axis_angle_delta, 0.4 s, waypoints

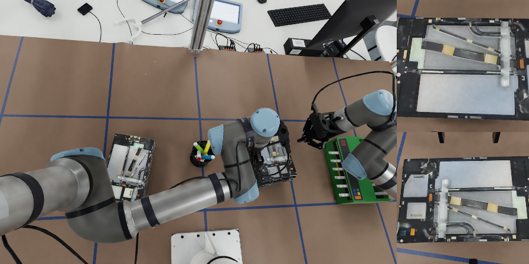R 430 -368 177, -3 25 -97, 99 13 0, 0. L 404 -174 138, 3 -26 -97, -99 -13 1, 88. Camera 149 195 980, 36 -18 -92, -7 -98 17

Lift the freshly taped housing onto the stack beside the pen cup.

right position: 0.0 0.2 -3.4; rotation: 0.80 -0.61 0.01 0.5
left position: 0.0 0.0 -1.7; rotation: 0.32 0.11 -0.94 0.4
